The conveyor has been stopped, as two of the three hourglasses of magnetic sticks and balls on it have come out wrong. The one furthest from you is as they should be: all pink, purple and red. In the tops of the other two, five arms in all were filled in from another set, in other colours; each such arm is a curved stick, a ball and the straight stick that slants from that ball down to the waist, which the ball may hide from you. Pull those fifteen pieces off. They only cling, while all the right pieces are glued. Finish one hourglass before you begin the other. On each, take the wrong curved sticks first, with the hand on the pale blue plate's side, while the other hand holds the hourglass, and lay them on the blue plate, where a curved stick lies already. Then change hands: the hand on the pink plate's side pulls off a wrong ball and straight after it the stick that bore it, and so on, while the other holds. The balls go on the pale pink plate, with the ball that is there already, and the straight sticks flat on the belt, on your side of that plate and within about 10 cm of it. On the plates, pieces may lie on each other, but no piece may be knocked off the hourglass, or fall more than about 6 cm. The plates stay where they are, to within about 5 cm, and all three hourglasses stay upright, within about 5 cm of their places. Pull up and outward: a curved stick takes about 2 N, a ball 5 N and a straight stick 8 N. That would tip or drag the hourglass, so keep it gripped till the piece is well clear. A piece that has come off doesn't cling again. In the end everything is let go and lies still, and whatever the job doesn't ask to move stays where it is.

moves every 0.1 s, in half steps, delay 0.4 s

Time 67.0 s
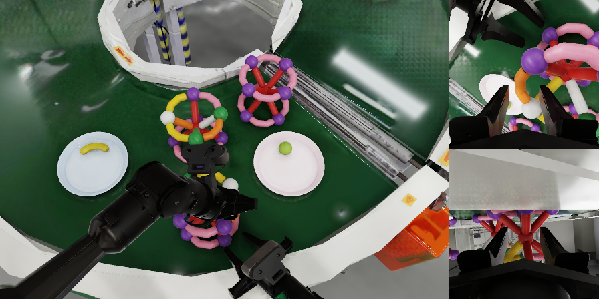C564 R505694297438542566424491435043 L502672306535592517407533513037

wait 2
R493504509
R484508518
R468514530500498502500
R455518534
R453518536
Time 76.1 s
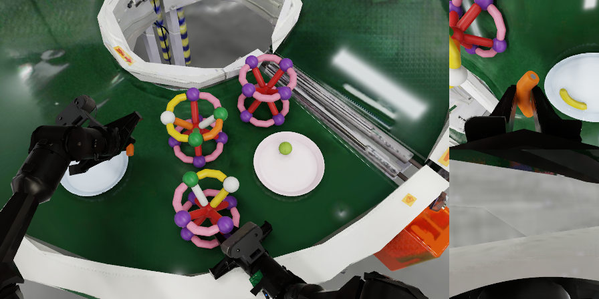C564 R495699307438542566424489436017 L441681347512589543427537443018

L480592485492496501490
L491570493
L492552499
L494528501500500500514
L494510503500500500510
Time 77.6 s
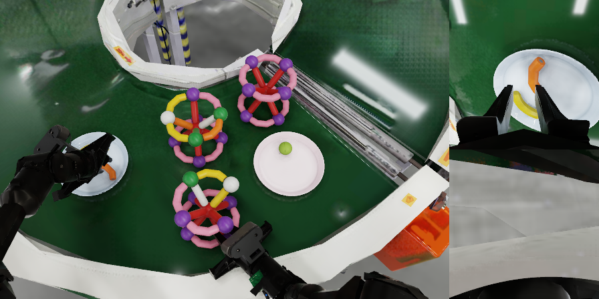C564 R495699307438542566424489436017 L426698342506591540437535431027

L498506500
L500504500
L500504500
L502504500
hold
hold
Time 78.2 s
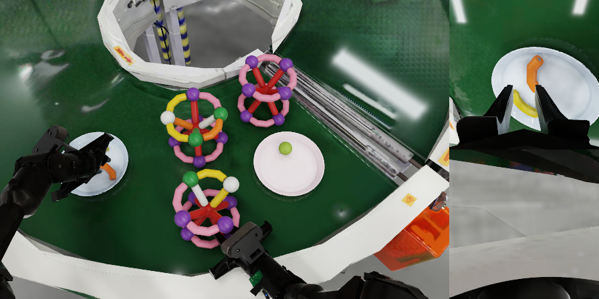C564 R495699307438542566424489436017 L425698342506591540437535430027

hold
hold
hold
L514478500499508504500
L528456502501516506500
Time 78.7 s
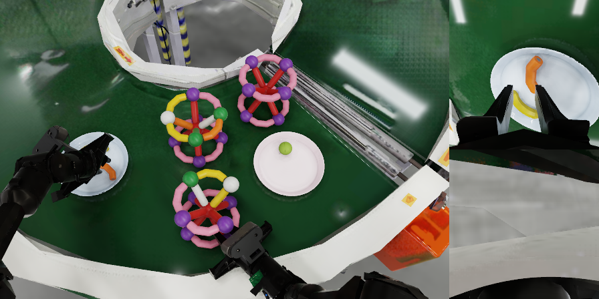C564 R495699307438542566424489436017 L424699342506592540438535430027

L554424501504540515500
L573398499509560523500
L587386495514580534500
L592388490519592539500
L593398486523596541511
L591406484525598544511
L591412480527600544506
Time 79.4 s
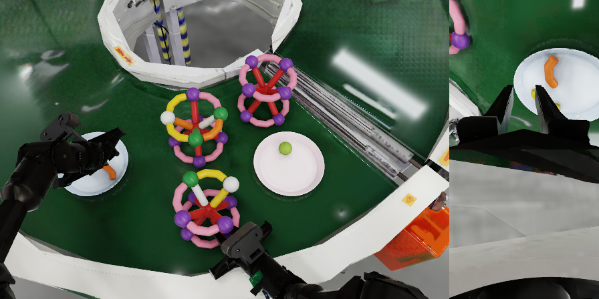C564 R495699307438542566424489436017 L433688343509591540422531446027

L590416477528600544500
L588422473531598542500
L587426471533598543500
L585434467535598543500
L583440465535596543500
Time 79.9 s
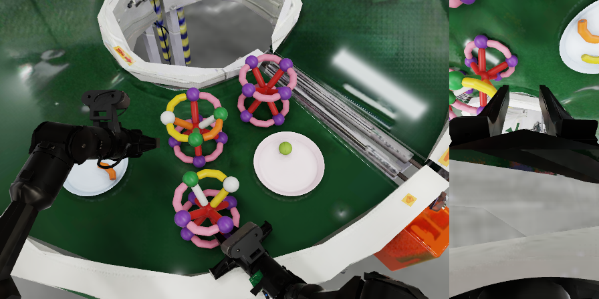C564 R495699307438542566424489436017 L453669342515588545401510513037

L582452462535596543500
L580460460535596543500
L580486460529594540500
L580510460525590540500
L567546464513572536500
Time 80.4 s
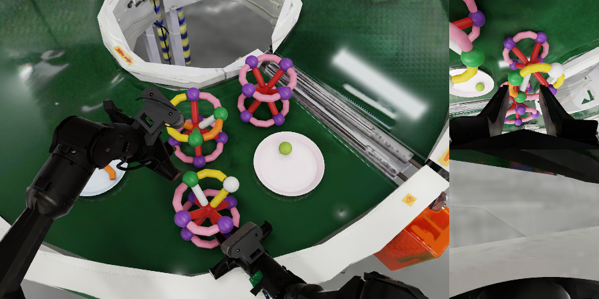C564 R495699307438542566424489436017 L472657337525584548435478573037

L555572465502558531500
L532574474495536524500
L515568482492520517500
L508538489495508507500
L505514495
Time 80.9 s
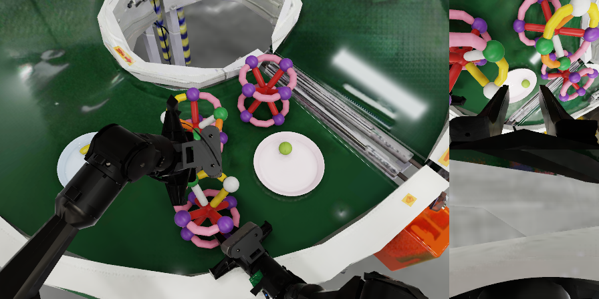C564 R495699307438542566424489436017 L489658329532585542497457590037

L504500499
L504496501
L504496501
L504498499
hold
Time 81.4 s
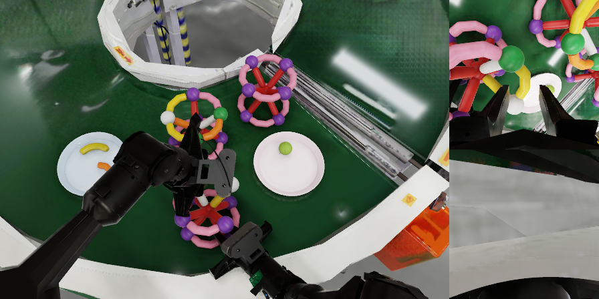C564 R495699307438542566424489436017 L491669325528590533513462592037

hold
hold
L498496500
L498496500
hold
hold
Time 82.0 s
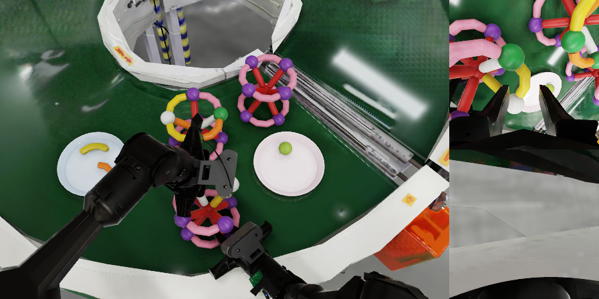C564 R495699307438542566424489436017 L492669325529590534513462591037

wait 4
L503510504
L505518509
L510532513
L514544518
L516550518
L514548516
L511538511
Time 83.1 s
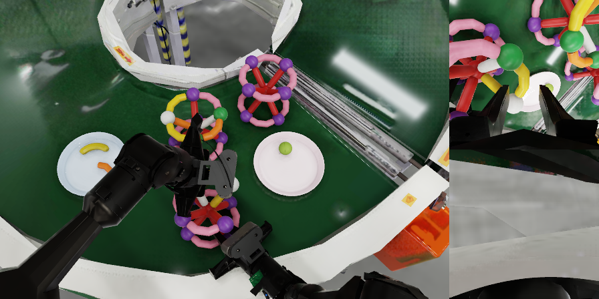C564 R495699307438542566424489436017 L492669326529589535513461591037

L509528507
L507518505498500502464
L506510503498500502464
L504506503498500502478
L502504500500500500484
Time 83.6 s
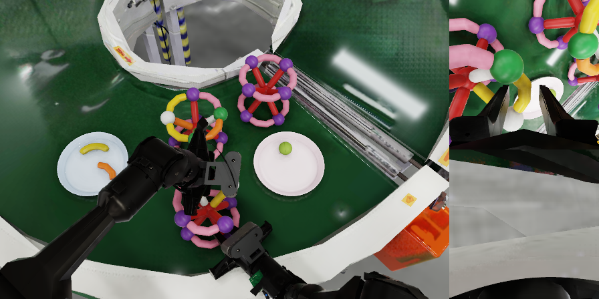C564 R495699307438542566424489436017 L494677328529589534512461591037

L502502500500500500484
L502502500500500500484
L502498502
L502492502
L500480502
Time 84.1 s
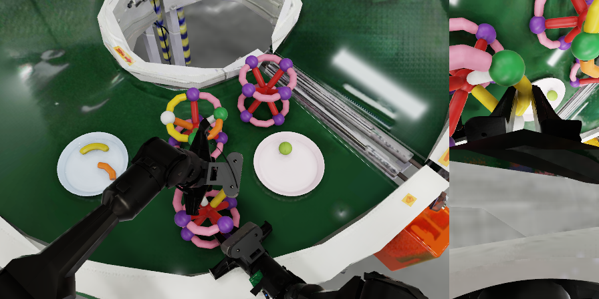C564 R495700306438542566424489436017 L495678329529590534513461591017

L498468502
L498452502
L496442501
R500504498 L492444497
L489454492
L489470492
L491480495
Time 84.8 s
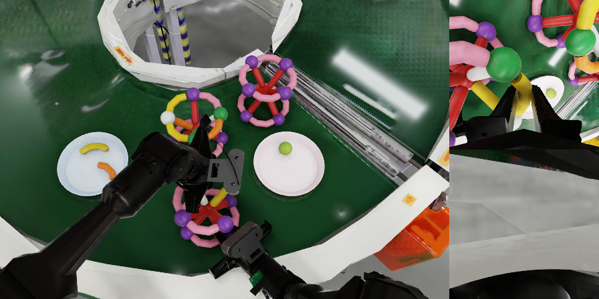C564 R495699307438541567424489436017 L495674329529590534513462591017

L492488497
L492490499
L492490499
L494490499
L496494499
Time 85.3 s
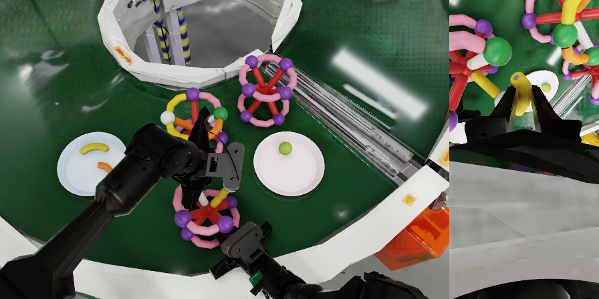C564 R495700307438542566424489436017 L495669329529590534514461591017

hold
hold
hold
hold
L491480523507490495490
